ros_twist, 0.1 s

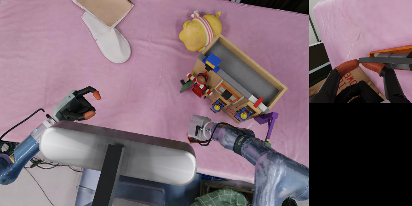R 337 -235 60, 9 -72 -69, 7 69 -72, 4, tips 28 109 104, 23 114 135, 4 69 73, -14 77 67, -32 79 67. L 334 159 311, 9 -91 42, 95 -4 -30, 37, tips -17 91 121, -3 124 150, 7 71 81, 25 77 72, 45 80 77. Camera 228 -36 1111, 18 4 -98, 20 -98 0

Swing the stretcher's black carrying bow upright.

right_twist: {linear: {x: -0.008, y: -0.003, z: 0.000}, angular: {x: -0.14, y: 0.39, z: -0.03}}
right_gripper: {position: 0.000}
right_thumb: {thumb_x: 0.000, thumb_y: 0.000, thumb_z: 0.000}
right_index: {index_x: 0.000, index_y: 0.000, index_z: 0.000}
right_middle: {middle_x: 0.000, middle_y: 0.000, middle_z: 0.000}
right_ring: {ring_x: 0.000, ring_y: 0.000, ring_z: 0.000}
right_little: {little_x: 0.000, little_y: 0.000, little_z: 0.000}
left_twist: {linear: {x: 0.000, y: 0.000, z: 0.000}, angular: {x: 0.00, y: 0.00, z: 0.00}}
left_gripper: {position: 0.040}
left_thumb: {thumb_x: 0.000, thumb_y: 0.000, thumb_z: 0.000}
left_index: {index_x: 0.000, index_y: 0.000, index_z: 0.000}
left_middle: {middle_x: 0.000, middle_y: 0.000, middle_z: 0.000}
left_ring: {ring_x: 0.000, ring_y: 0.000, ring_z: 0.000}
left_little: {little_x: 0.000, little_y: 0.000, little_z: 0.000}
